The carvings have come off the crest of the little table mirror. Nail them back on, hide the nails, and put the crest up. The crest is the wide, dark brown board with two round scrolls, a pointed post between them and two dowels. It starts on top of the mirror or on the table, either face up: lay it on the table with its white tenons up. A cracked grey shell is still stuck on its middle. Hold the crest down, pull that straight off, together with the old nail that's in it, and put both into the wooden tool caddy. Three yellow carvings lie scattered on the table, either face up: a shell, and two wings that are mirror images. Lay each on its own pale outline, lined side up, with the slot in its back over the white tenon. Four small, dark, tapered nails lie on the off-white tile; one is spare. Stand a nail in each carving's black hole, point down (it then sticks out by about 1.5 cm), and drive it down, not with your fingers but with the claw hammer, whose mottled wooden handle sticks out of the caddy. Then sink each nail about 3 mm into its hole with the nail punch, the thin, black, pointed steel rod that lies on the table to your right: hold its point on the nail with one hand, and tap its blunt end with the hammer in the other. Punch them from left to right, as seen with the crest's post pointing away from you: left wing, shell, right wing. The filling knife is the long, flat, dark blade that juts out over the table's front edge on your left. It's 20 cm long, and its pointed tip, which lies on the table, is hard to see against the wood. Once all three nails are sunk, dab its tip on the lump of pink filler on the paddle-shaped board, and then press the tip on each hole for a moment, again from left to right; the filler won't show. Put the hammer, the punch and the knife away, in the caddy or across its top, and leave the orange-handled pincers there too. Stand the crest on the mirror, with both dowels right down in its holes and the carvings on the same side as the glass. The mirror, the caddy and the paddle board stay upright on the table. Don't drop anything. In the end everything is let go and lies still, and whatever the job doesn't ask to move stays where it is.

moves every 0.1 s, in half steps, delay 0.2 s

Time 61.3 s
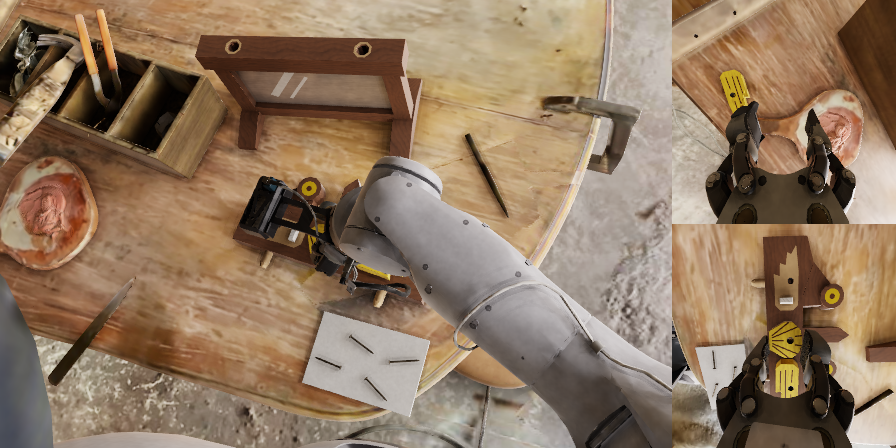C566 R448699316451585521538500592045e534643246 L296694335472575560582487556060e320583250

L442512504490484505500
L466506502494490502500
L472506502494492502500
L466508502492490502500
L464508502494490502500
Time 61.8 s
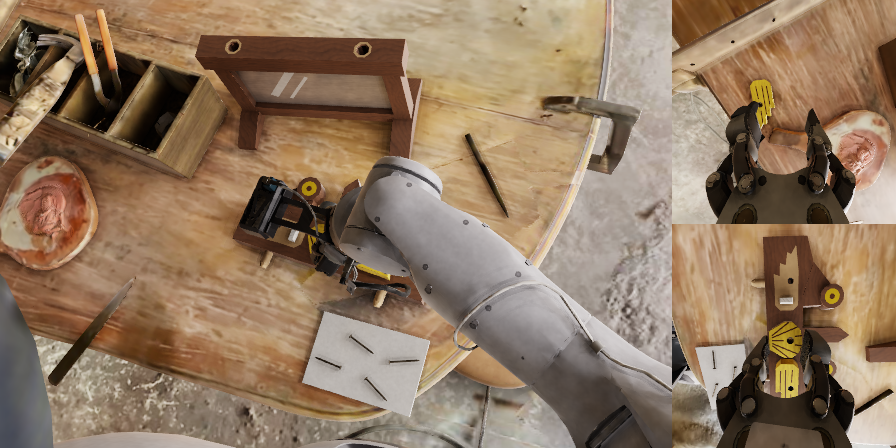C566 R448699316451585521538500592045e534643246 L284697334464579549575494566060e320587253

L480504503498494500500
L484504501496494500500
L482504501496494500500
L484502505496496502500
L486504503
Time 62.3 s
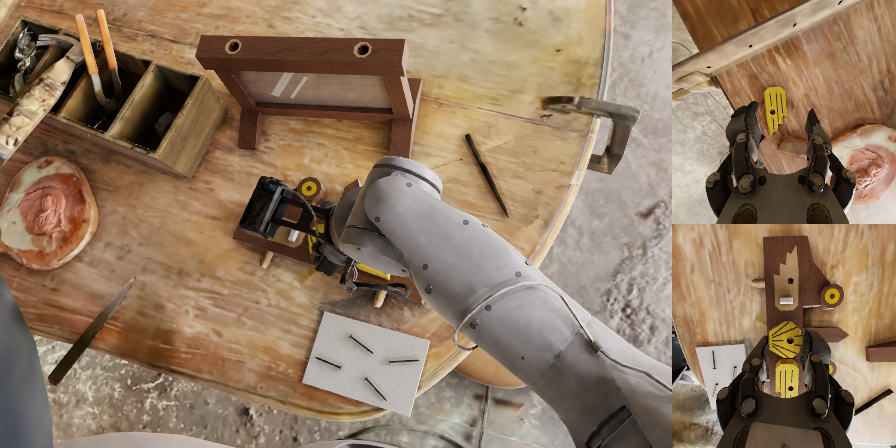C566 R448699316451585521538500592045e534643246 L278698334460581543570498571060e321590255

L488504503498496500500
L486504499
L486502501498496502500
L490502503
L498502502
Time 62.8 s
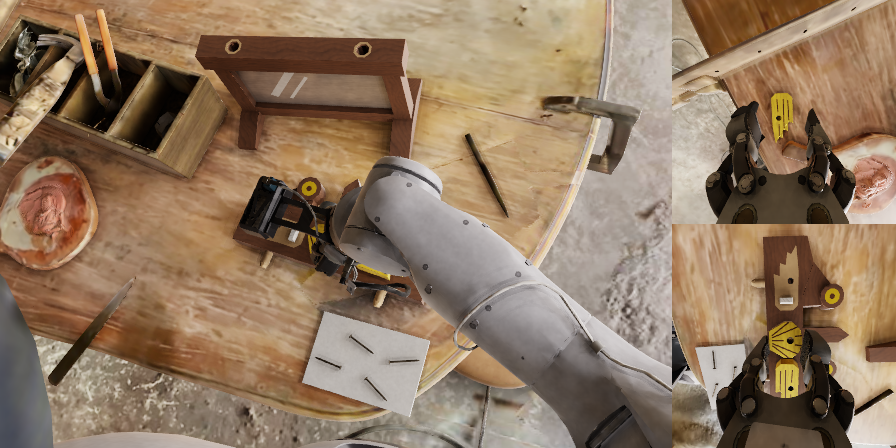C566 R448699316451585521538500592045e534643246 L274699334457581539568500573060e321592257

hold
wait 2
R500500500498500502490
R500502498498500504490
R502506500
R502508500
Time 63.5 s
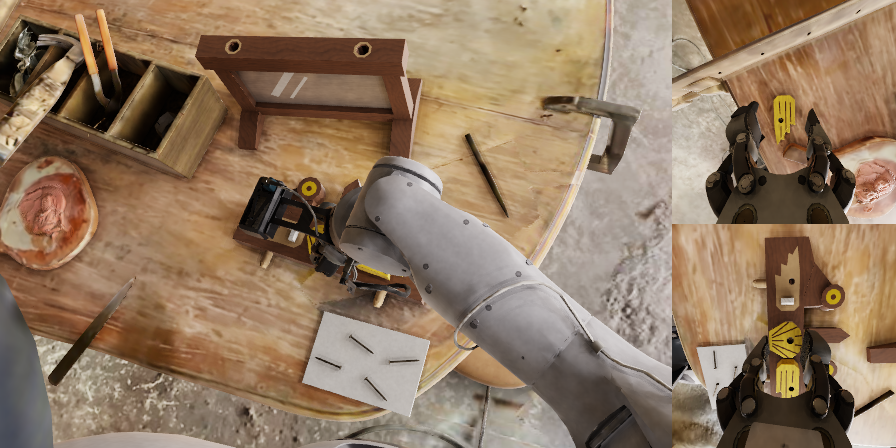C566 R448699316450584520538501592045e534643246 L273699334457581539568501574060e322592257

R500506500
R500506500
R498508500
R498510500
R498510498
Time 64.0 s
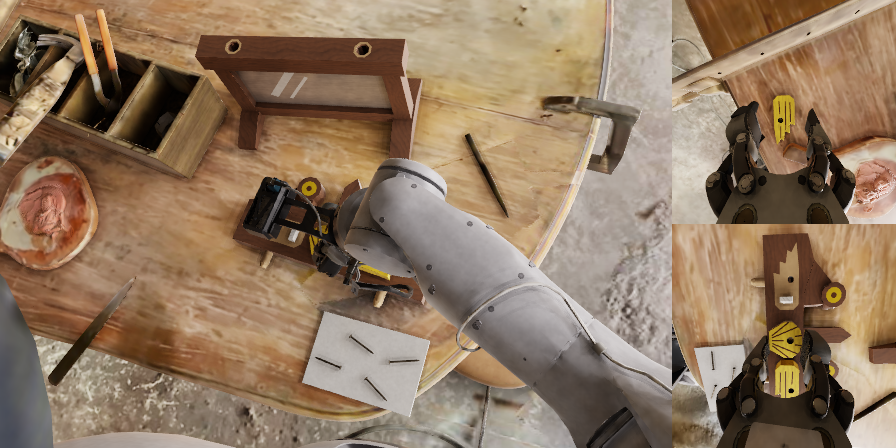C566 R449701317449584520539501592045e534643246 L274699334457581539568501574060e322592257

R498512498
R498508498
R498504498
hold
hold
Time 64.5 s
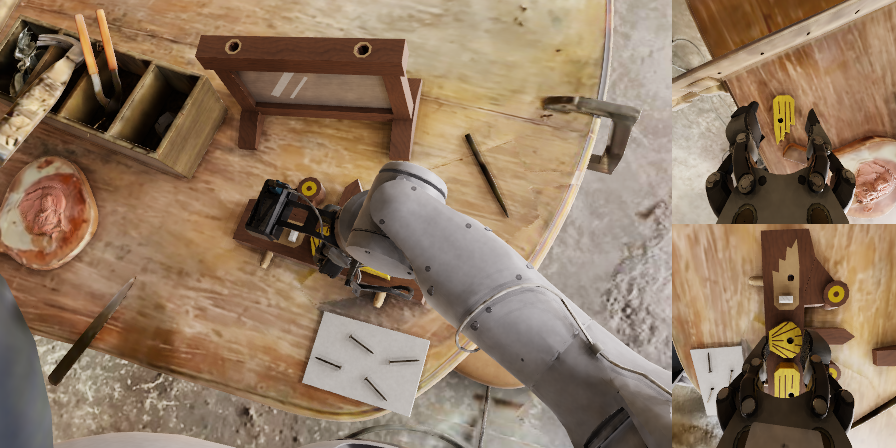C566 R448702316449584520539501592045e533644245 L274699335457581539568500574060e322593257

L500516500498498498500
L500530500
L500528496
L496522492
L494520494
L496520496
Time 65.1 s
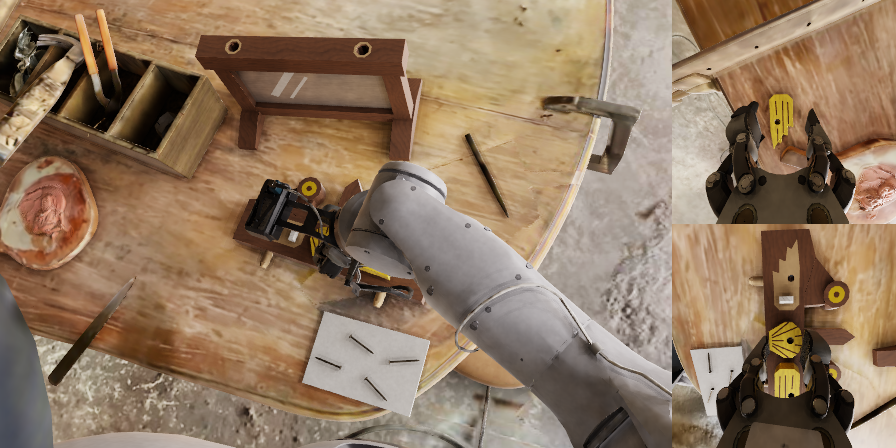C566 R448702316449584520539501592045e533644246 L274704335458582539567500574060e323596259

L496516496
L496514496
L496510494
L498510494
L496512496
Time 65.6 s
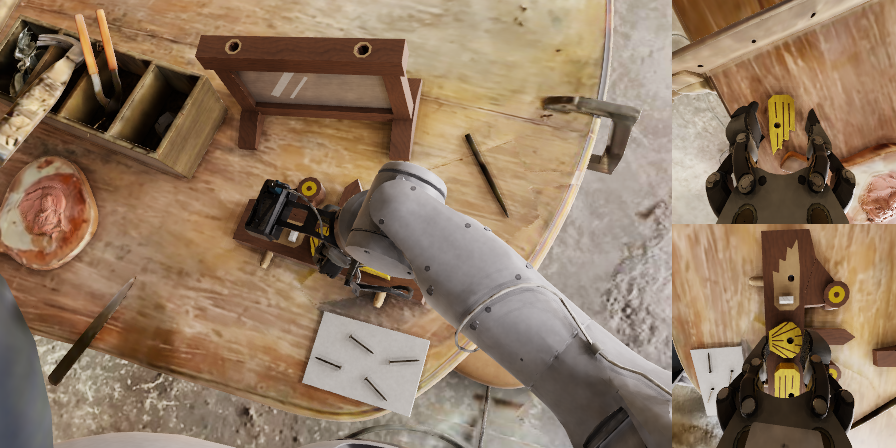C566 R448702316449584520539501592045e533644246 L274707335458582538567500574060e324598261

L496510496
L496504496
L496502496
L496502496500500500460
L496500496500500500460
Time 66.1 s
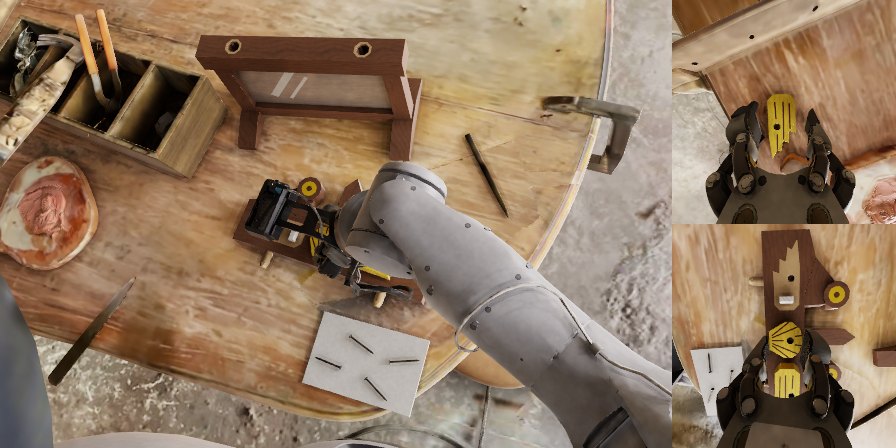C566 R448702316449584520539501592045e533644246 L274709335458582538567500574060e324599262

L496500494498498502460
L496500496498498502461
L500500500500500500461
L500500500500500500461
hold
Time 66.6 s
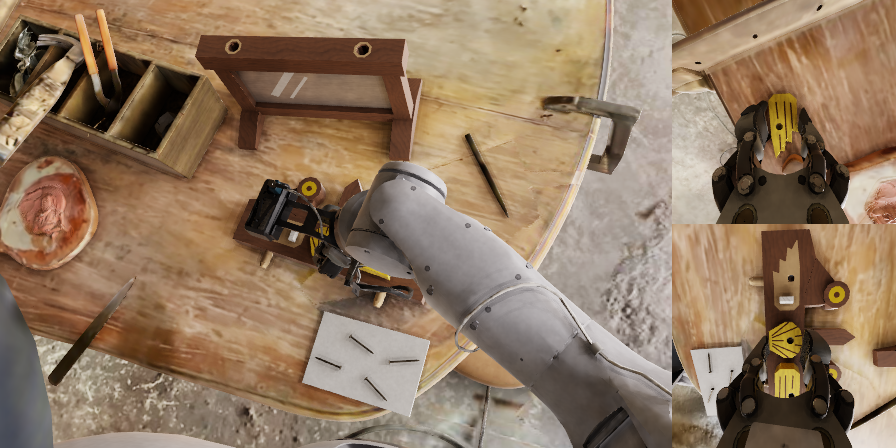C566 R448702316449584520539501592045e533644246 L274709334457582538567501574039e324599262

hold
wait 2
R500500500500500500514 L508470500500504500490
R500500500500500500511 L518442501502508498490
R502500500500500500509 L512442503504508498490
R502496506 L530464502504514498490
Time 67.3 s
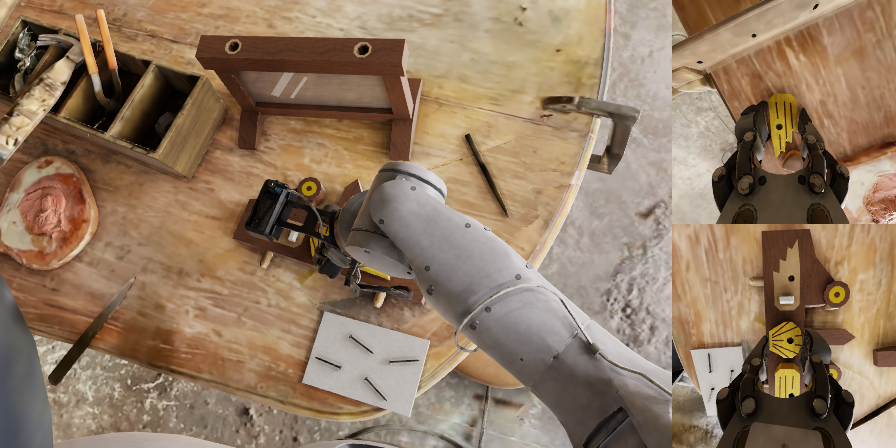C566 R448703316449584519538502592054e533644246 L275704334458582539569501572039e323596259

R502496506 L552476499504524498490
R502480504 L560480500504528498490
R500466504 L556484497504526498490
R506444502502502502500 L556488495504526498490
R514430499 L552488493504524498490
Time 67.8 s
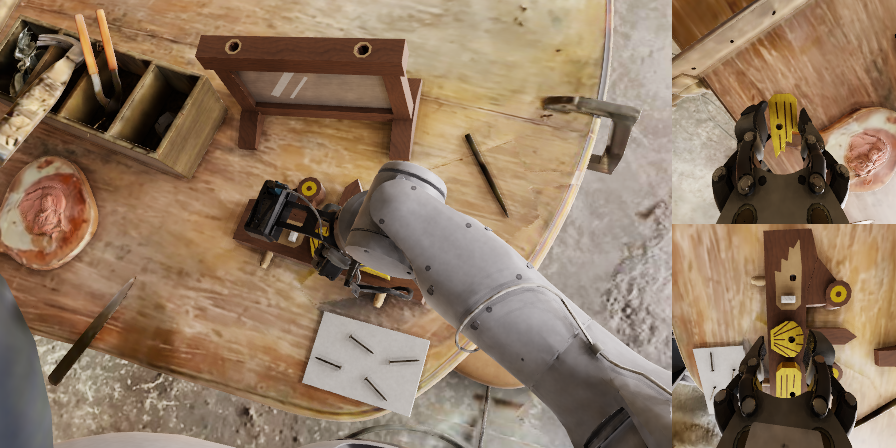C566 R448700316449584519538502592055e534643245 L287698334468581549582497558039e320587253

R514444499 L534492494502516500490
R530468496504506502500 L538490496502518500490
R547486485504510504500 L550488495504526498490
R557490480504510506500 L558488494504528498490
R557490480504510506500 L556490493504528498490
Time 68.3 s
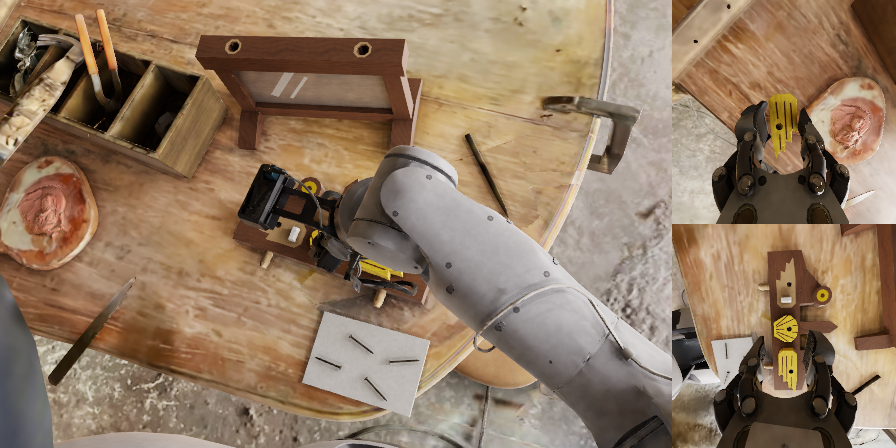C566 R453689314448582523542501591055e541641243 L299695334481580557592494539039e320583249

R557490480504510506500 L560490494504528498490
R557492480504510506500 L556490493502528498490
R557492480504510506500 L560490494504528498490
R557490478504510506500 L558490496504528498490
R557490478502510506500 L560490496504528498490
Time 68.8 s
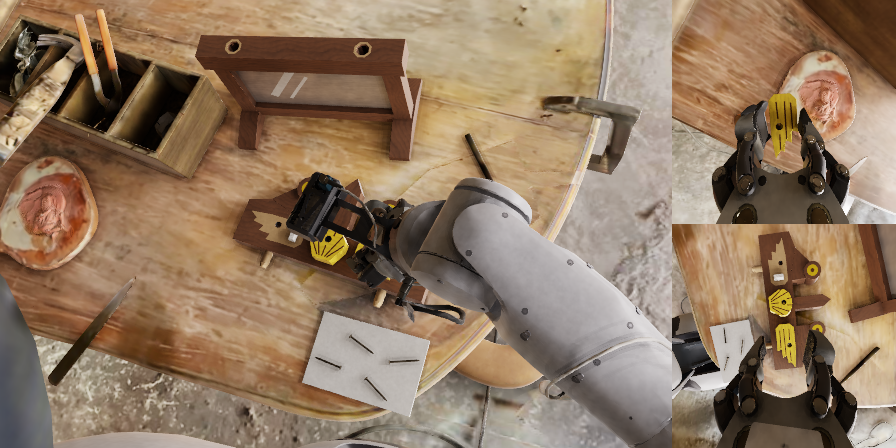C566 R466686310446578531549500587055e552641231 L314692332497578562599492515039e320579247

R557490480502510504500e533492444 L558490496504528498490e502488506
R557490480504510504500e532490442 L560492496504530498490e502488508
R555490479504510506500 L558496494504530498490
R559492478504510506500 L558494494504528498490
R559490478504510504500 L560494496504528498490
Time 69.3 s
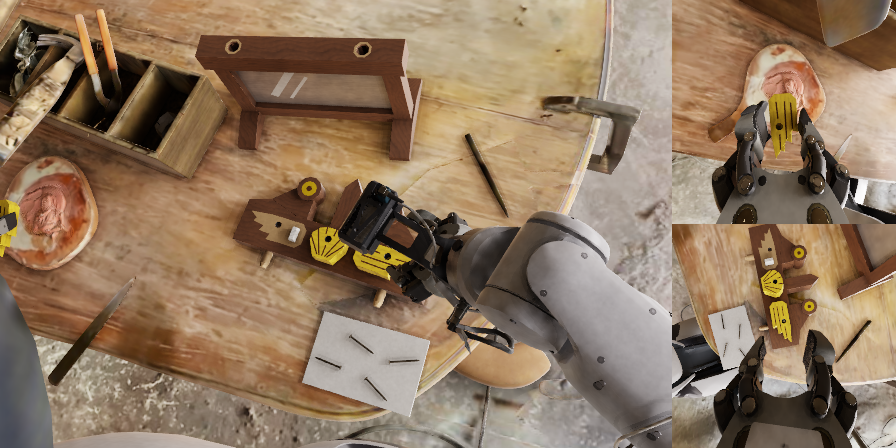C566 R478683306444574538556500583055e560638219 L328691332514576563599489491039e320577247

R557492478502510504500 L564494496504530498490
R557490478502510504500 L564496498504530498490
R559492478504510504500 L564498498504530498490
R557492478504510504500 L564498498504530498490
R557492476502510504500 L564496496504530498490
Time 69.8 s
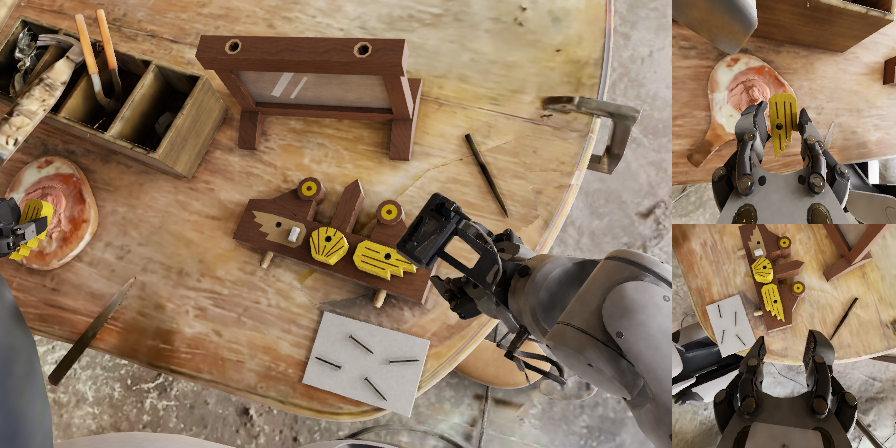C566 R491680301444570545563500578055e568631206 L343690330531574559593489465039e320578248

R557490478502508504500 L564496498504530498490
R559492478502508504500 L564496500504530498490
R559492478504510504500 L564498500504530498490
R537498484502506502500 L562498498504530500490
R515502491 L562498498504530500490
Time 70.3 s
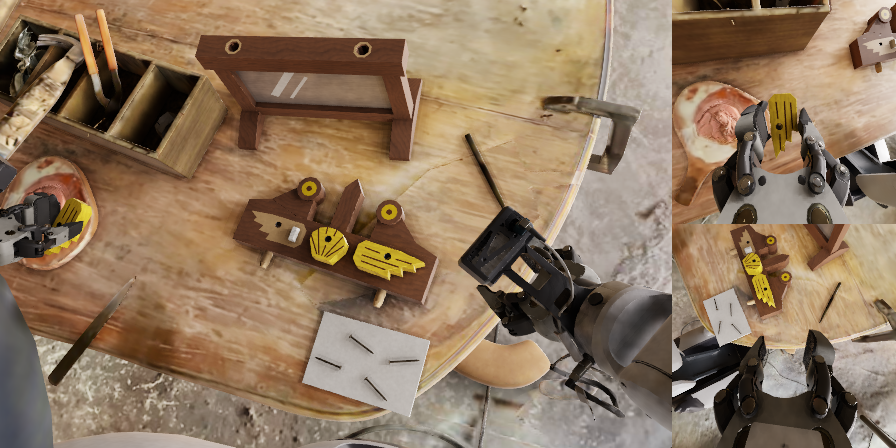C566 R505677297444565552568500573055e573620195 L358690329548572550580489441039e320581250

L562498500504530500490
L562500500504530500490
L562500500504530500490
L562502500502530500490
L562502500504528502490
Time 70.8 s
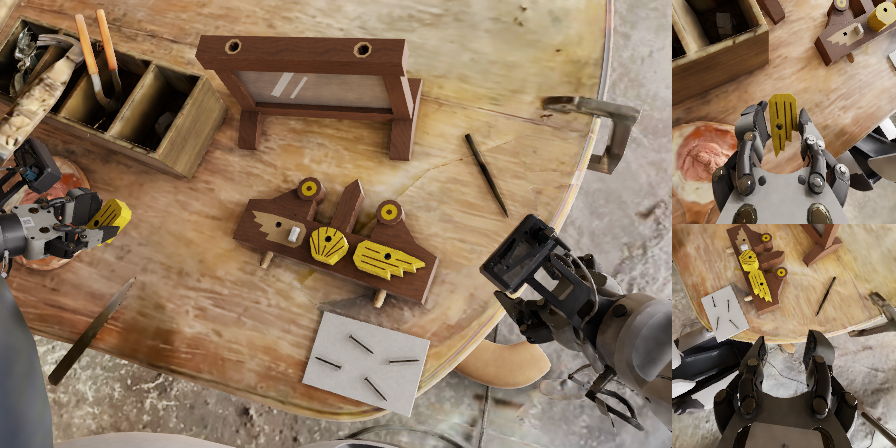C566 R508677295445564553570500572055e574616192 L375690327560571536558491419039e321587254

L562502500504528502490
L540498500502518500490
L532498504502516500490
L532502500502518502490
L540502502504518502490
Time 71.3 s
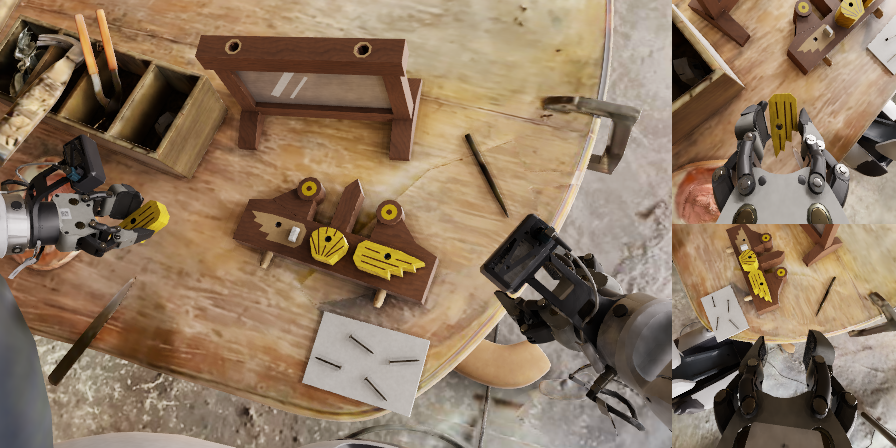C566 R508677295445564553570500572055e574616192 L387691326565572524541493409039e322593258

L522500503502510500490
L518500503502508500490
L518502503502508502490
L522500501500510500490
L518498501500508500490
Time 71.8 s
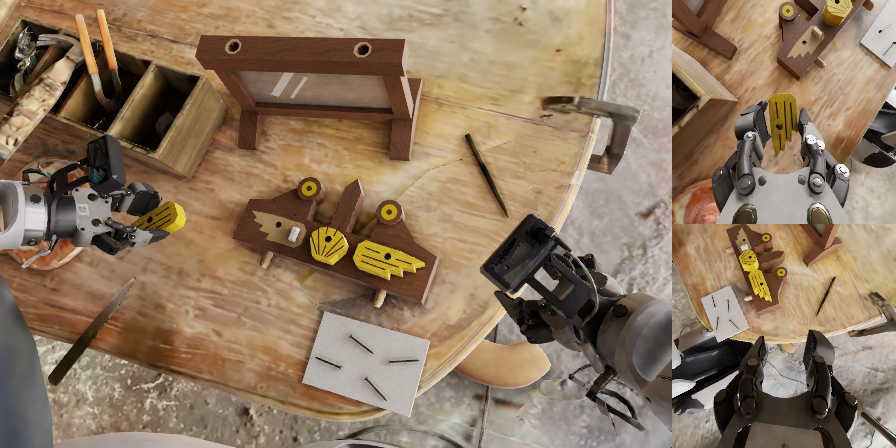C566 R508677295445564553570500572055e574616192 L393692326567572518531495405039e323596261

L514500503502506502490
L516500501502506502490
L518500499502508500490
L514498499502506500490
L506498502
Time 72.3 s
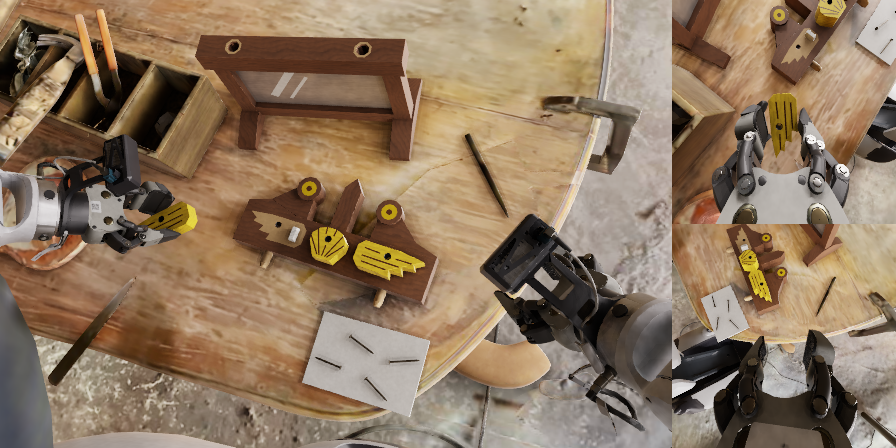C566 R508677295445564553570500572055e574616192 L397693326567573514525495403039e324598263

L502498504
L502498502
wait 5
L526504498500514502490
L550508495502526504490
L562506498502528502490
L558508498502526504490
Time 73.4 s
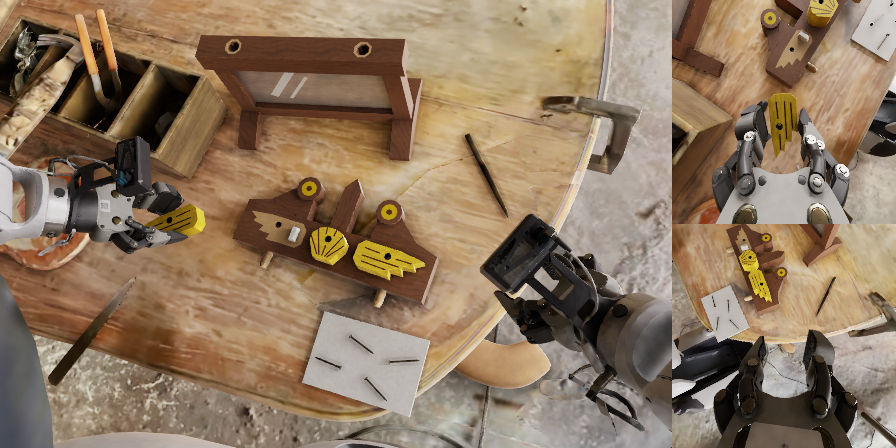C566 R508677295445564553570500572055e574616192 L403693325567574507514497401039e327602266

L558510500504526506490
L560510498504528506490
L560512498502528506490
L560512500502528506490
L536508500502516504490
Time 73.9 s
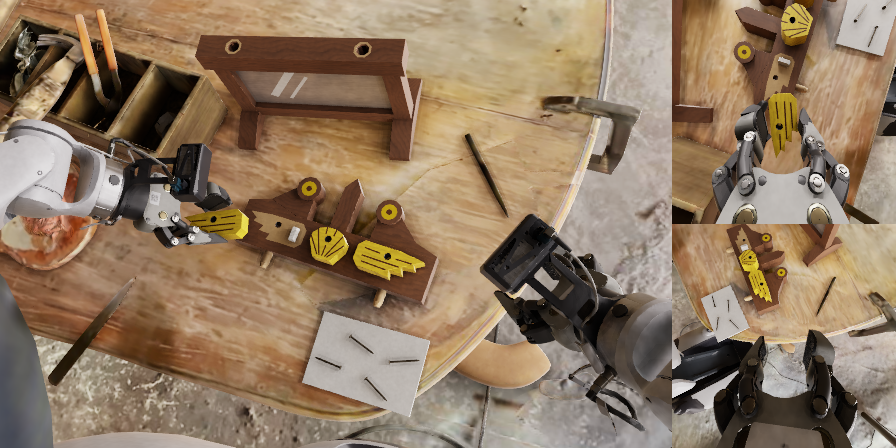C566 R508677295445564553570500572055e574616192 L417696324563577493489499401039e334610274

L530506500502514502490
L530510496502516504490
L538508496502516504490
L520506499500510504490e520492525
L514506501500508502490e517488523
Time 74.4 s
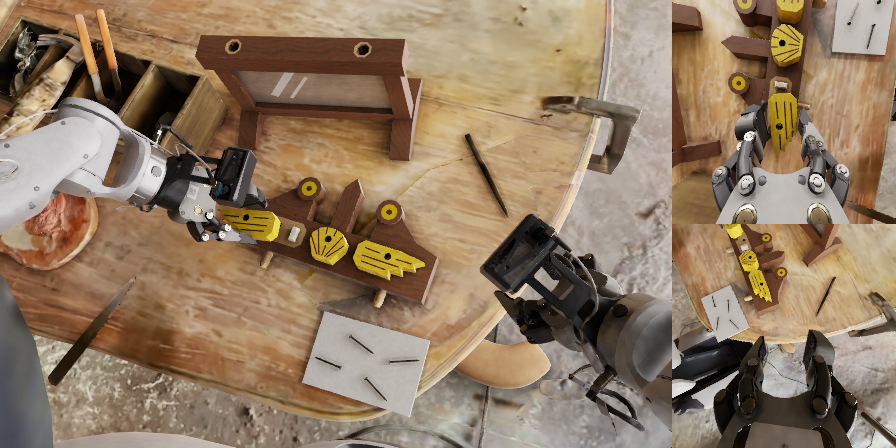C566 R508677295445564553570500572055e574616192 L426698324559580486475501403039e340614281

L514504501500508502490
L518504497500508502490
L514506497500508502490
L512506499500506502490
L512504499500506502490e517484521
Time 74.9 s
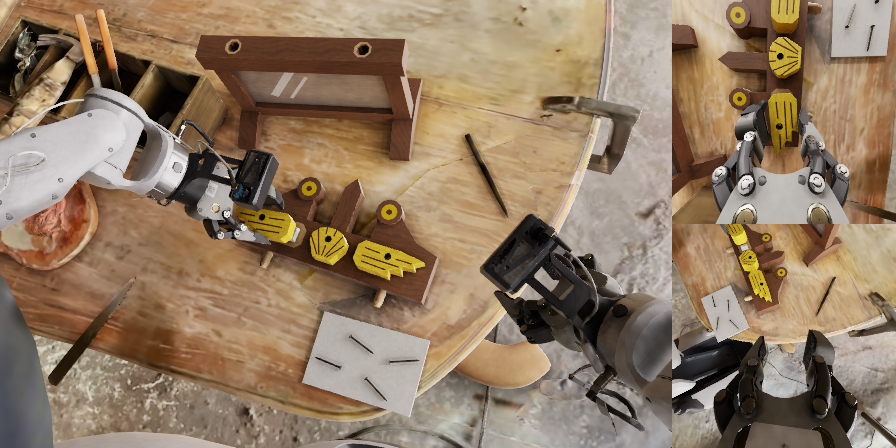C566 R508677295445564553570500572055e574616192 L431699323556581482468501405039e345614285

L512504497500506502490e517478523
L508504500500506502490
L502502500
hold
hold
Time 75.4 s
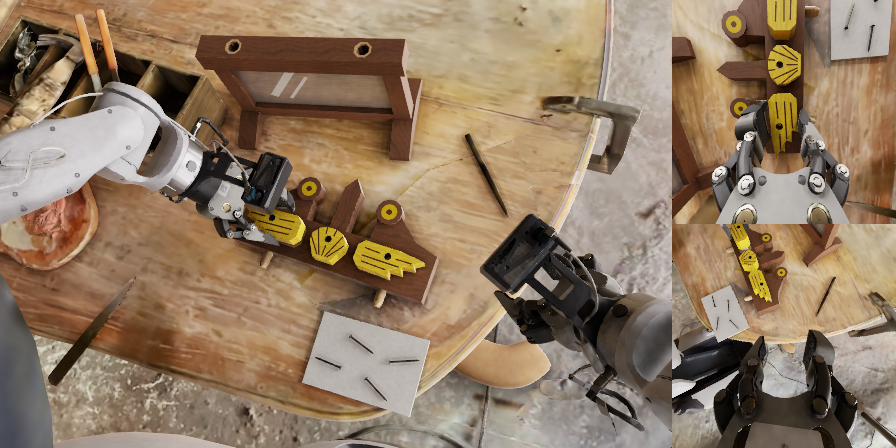C566 R508677295445564553570500572055e574616192 L434700323554581479463501407039e349612289

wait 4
L496502500500504502490
L494504500500510502490
L500504500500506500490
L502506500e509484511
L500508500e509478513
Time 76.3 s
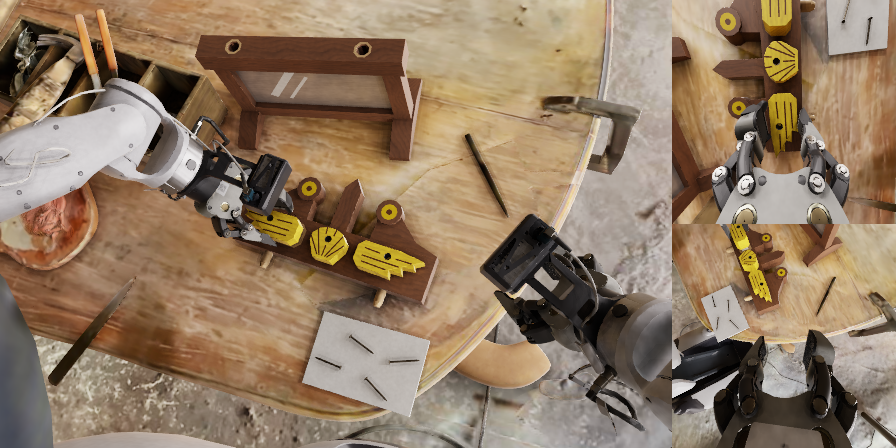C566 R508677295445564553570500572055e574616192 L433700323553582477459500409039e350611290

L498506500
L500506500
L502508500
L502510500
L500512498e513486513
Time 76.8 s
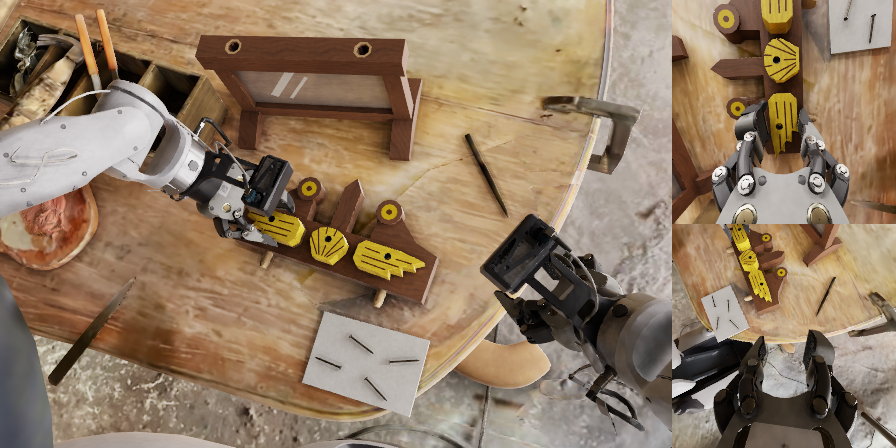C566 R508677295445564553570500572055e574616192 L433702324553582477459501409039e351609292

L500508498e511484511
hold
hold
hold
R478512495489500489462 L500502500500502500514
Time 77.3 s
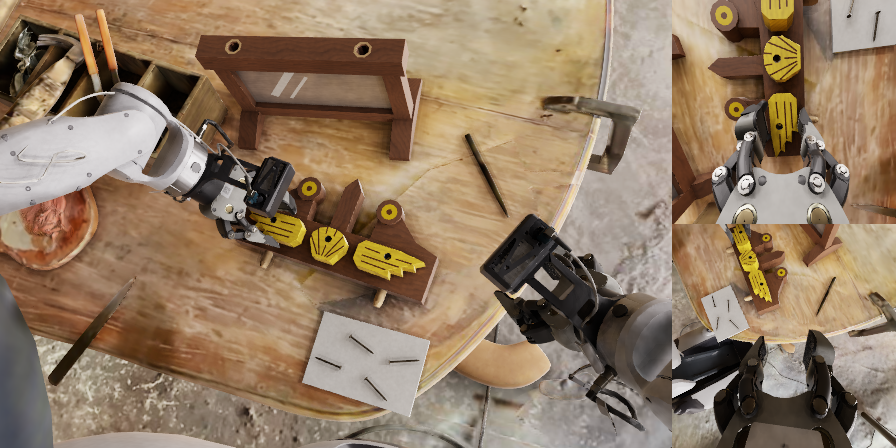C566 R508677295445564553570500572055e574617193 L433703323553582477459500409039e353608293

R457524493481498477462 L500502500500502500511
R435520492479494477474 L500502500500500502510
R438518494481494477493 Le506484508
R436518496481496477500 L502482498e502474508
R436520496479496477500 L500466500
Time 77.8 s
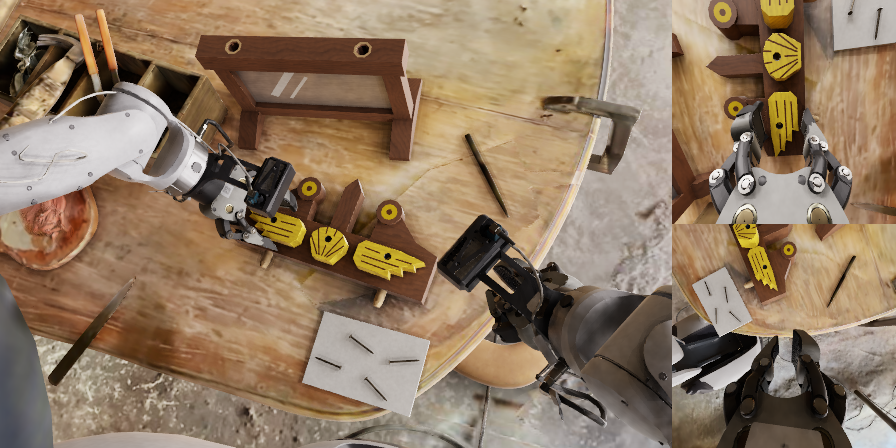C566 R501683292459581541569499572017e570626202 L433703323552582477459500409049e352607293

R436518496481494479500 L494446500502496498500
R442518498481494479500 L486434499500492496500
R458512499487496485500 L488446501500492496500
R456514499487496483500 L476468495501484490500
R453524493481498477500e456494595 L459482486501474484500e439478452
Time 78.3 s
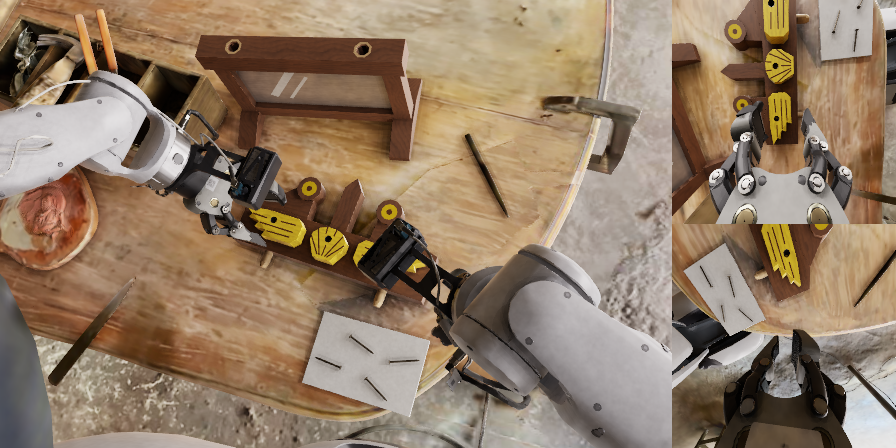C566 R488688291475594524567499574017e560636223 L431692323554581478462501408049e346600290

R437524492476496475500e453466621 L443488481499468482500e432478438
R446522495478494471500 L443488479499468484500
R448522499480494471500 L445486481499468482500
R452522499480494471500e421420619 L447488477497468482500
R452522499480494469500e404424608 L445490479497468484500
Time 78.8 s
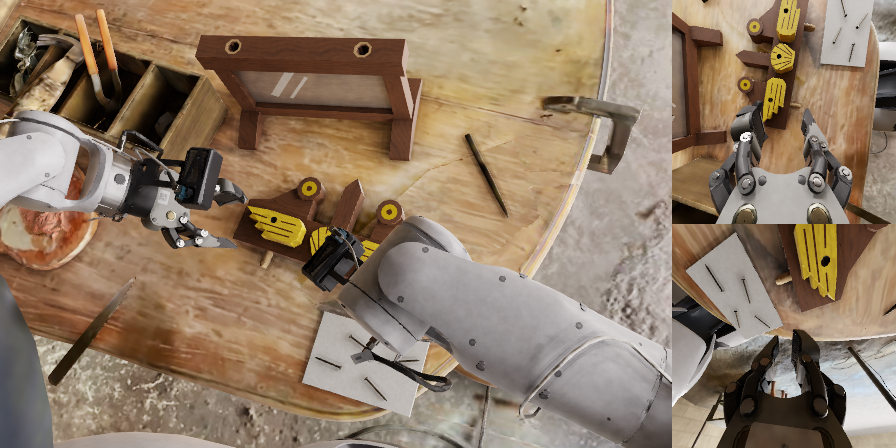C566 R477695287493600506566500575017e548632244 L421687320569573494484506401049e334596278

R452520503480494469500 L447490479497468482500
R450522499480494469500 L445490479499466482500
R450524497480496471500 L445492477497466484500
R468514502489496481500 L467496484497480490500
R472510504491496485500e417472519 L471496488497484490500
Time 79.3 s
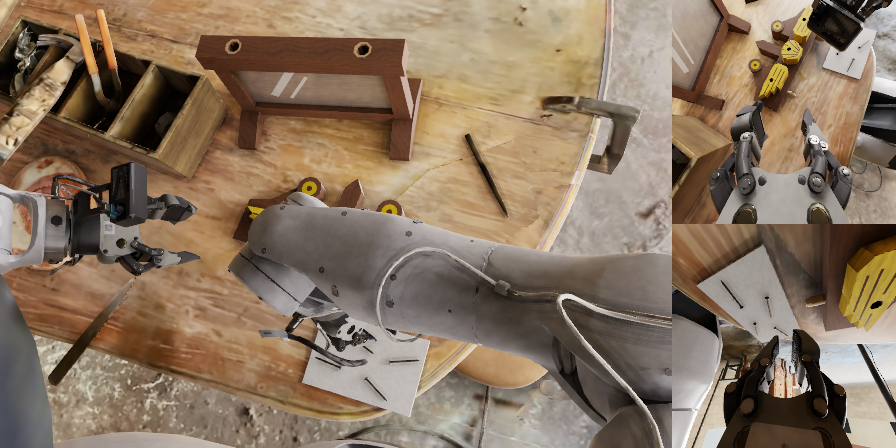C566 R464702284519597482564501577017e522617266 L407683315579560516516506401049e323592260

R472514498487498483500e405472514 L469492490499480488500
R470514504491496481500 L463496486497478490500
R482508505497498488500 L479498489498488494500
R492502502 L484498493500490494500
Re482476503 L484496495500488494500
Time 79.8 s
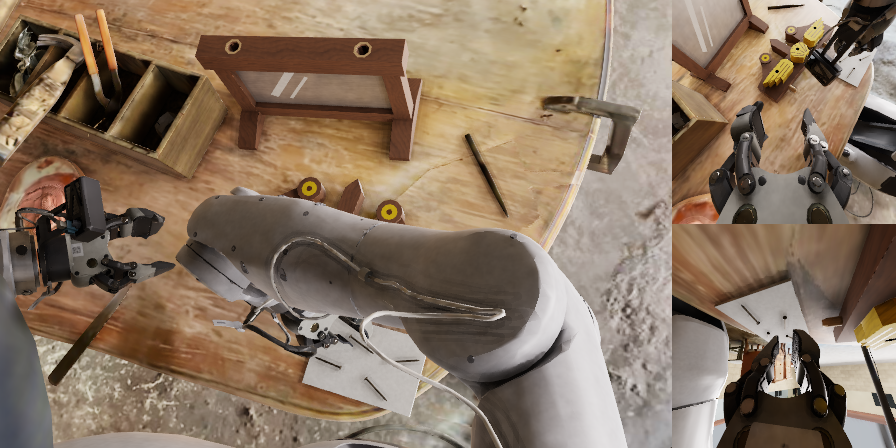C566 R457705284531592475562500578017e502612270 L400682313580554526529503404049e320589252

Re480470505 L482500493498488494500
R507496510 L486498495498490494500
R504498506 L484500495498490496500
L484500495500490496500
Re486480503 L486498495500490496500
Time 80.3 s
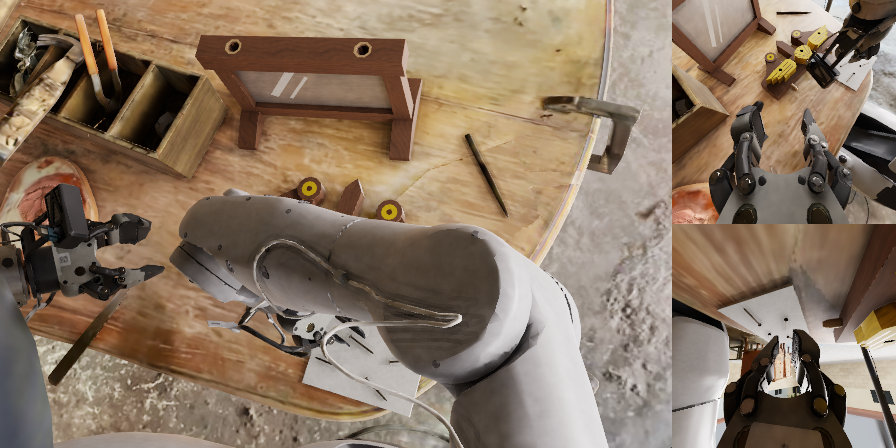C566 R457705284532591475562500579017e499608270 L396681312580550533537502407049e319588249

Re484476503 L490500495498494496500
R502498508 L496500496
L496502500
L496504500
L498502500
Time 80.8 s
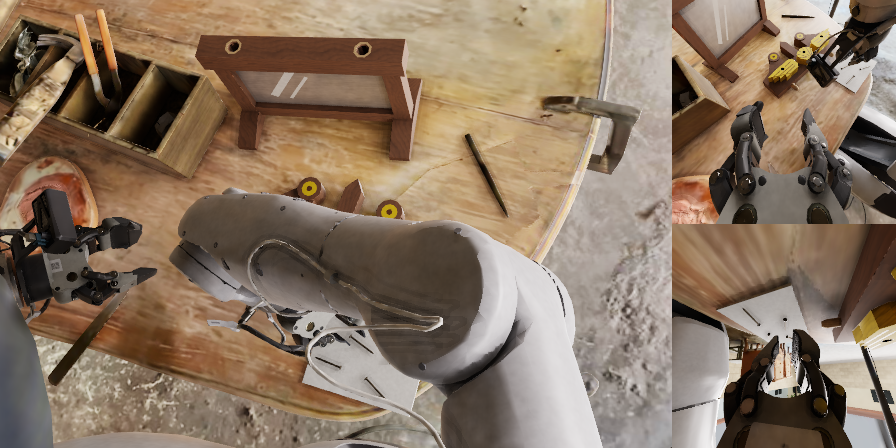C566 R457705284532591475562499578017e497606271 L395680311580548535540501408049e319587247

L498502500
hold
hold
hold
R502516498
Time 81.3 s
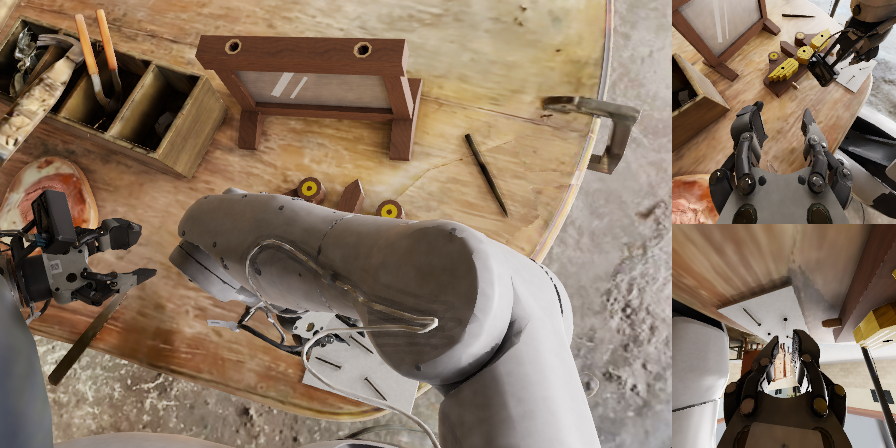C566 R457705284532591475562500578017e497606271 L394680311580548535540500409049e319588247

R502530496
R502530494
R498524496
R498516500
R498510498
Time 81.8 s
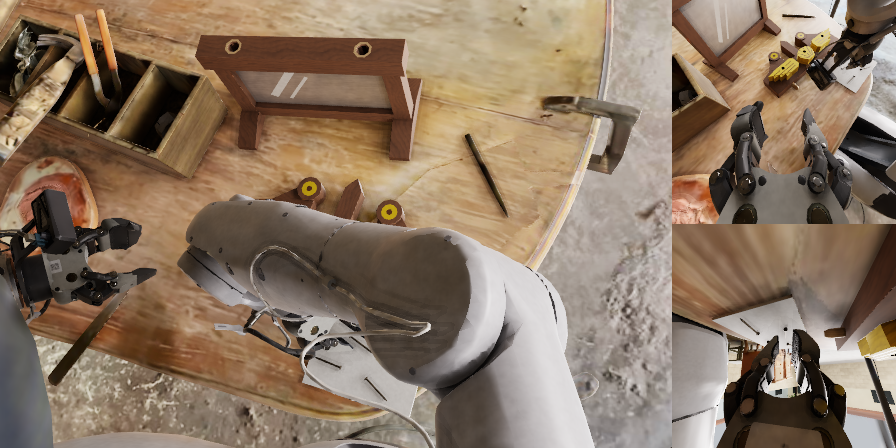C566 R457709284532591475562500578017e496609270 L394680311580548536541500409049e319588247

R500506498
hold
R500502500498500500483
R500502500498500500483e492496500
R500502496498500500493
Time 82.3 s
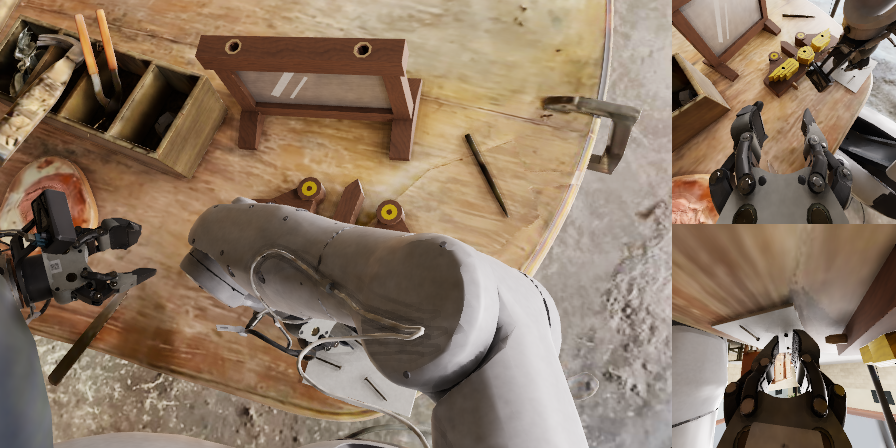C566 R457711284532591475562500578008e495610270 L394680311580548536541500409049e319588247

hold
hold
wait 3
R500472500
R500444500
R500454504
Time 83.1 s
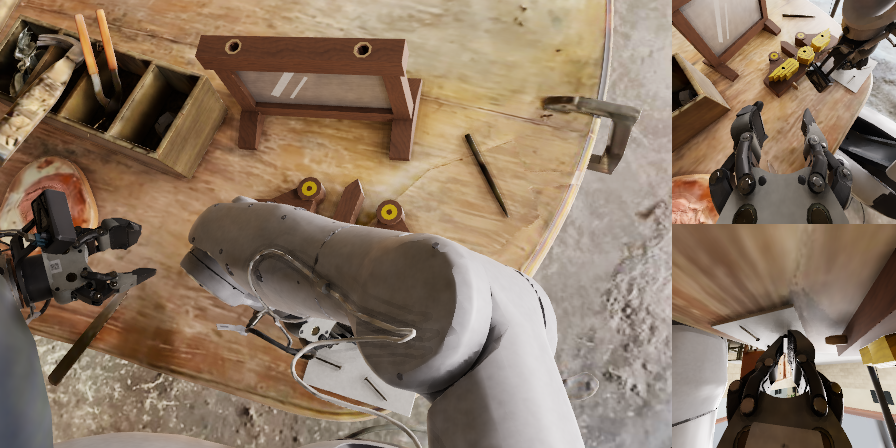C566 R457710283532591474562501578004e495609270 L394680311580548536541500409049e319588247

R500482506
hold
hold
hold
hold
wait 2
